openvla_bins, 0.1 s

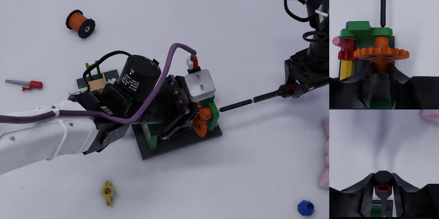R 294 -50 747, 20 38 90, 33 84 -43, 28. L 48 16 686, 79 0 62, 34 84 -43, 22. Camera 706, 5 -47 -88

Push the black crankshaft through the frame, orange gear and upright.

128 128 128 128 128 128 0 128 128 128 128 128 128 0
